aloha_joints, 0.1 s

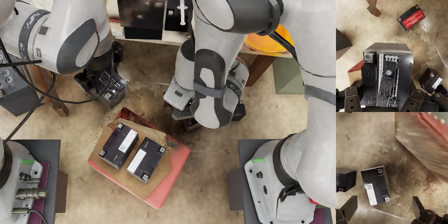R joints 46 43 -6 -152 -22 192 -126, 221 -128 205, -7 -4 -100, -15 99 -3, 88. L joints -15 -2 -32 -165 -23 159 -74, 227 109 397, -11 -4 -99, 74 -68 -6, 68. Camera -108 6 1216, 29 -7 -95, -2 -100 7
[-0.259, -0.037, -0.558, -2.877, -0.394, 2.770, -1.289, 0.77, 0.807, 0.758, -0.109, -2.659, -0.391, 3.359, -2.203, 0.99]

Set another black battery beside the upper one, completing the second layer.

[-0.335, -0.209, -0.608, -2.875, -0.508, 2.653, -1.375, 0.31, 0.738, 0.877, -0.123, -2.583, -0.475, 3.401, -2.300, 1.00]
